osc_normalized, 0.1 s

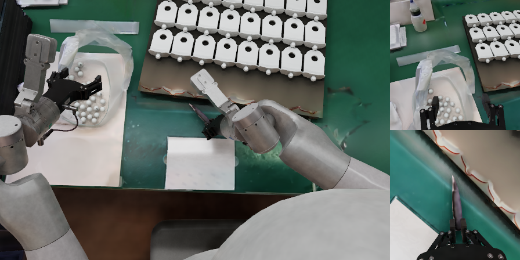R 409 32 25, 35 30 -89, 64 -77 0, 9. L 464 323 192, 77 -23 -59, -26 -96 3, 71. Camera 109 78 905, 31 0 -95, -2 -100 0

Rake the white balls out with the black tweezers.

[-0.001, 0.005, 0.003, 0.000, 0.000, 0.000, 1.00, 0.000, 0.000, 0.000, 0.000, 0.000, 0.000, -1.00]
